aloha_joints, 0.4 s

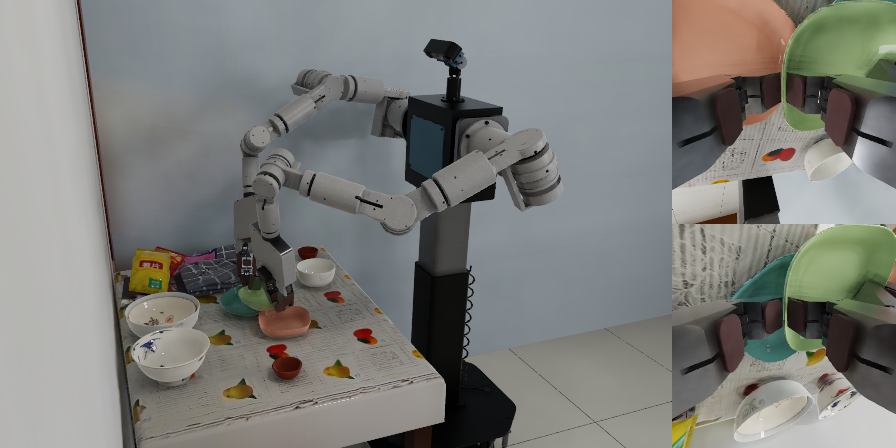R joints 10 109 89 34 -146 -53 -17, 643 -12 48, 13 44 -89, -31 87 39, 16. L joints -151 -98 126 -48 -51 98 -55, 593 108 44, -15 -36 -92, 29 -90 31, 16. Camera 993 1673 881, -32 -88 -34, -94 35 0
[-2.641, -1.717, 2.198, -0.840, -0.891, 1.717, -0.966, 0.16, 0.175, 1.909, 1.546, 0.597, -2.554, -0.929, -0.290, 0.15]

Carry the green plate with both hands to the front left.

[-2.677, -1.716, 2.187, -0.850, -0.911, 1.750, -0.975, 0.15, 0.222, 1.907, 1.553, 0.601, -2.554, -0.970, -0.267, 0.15]
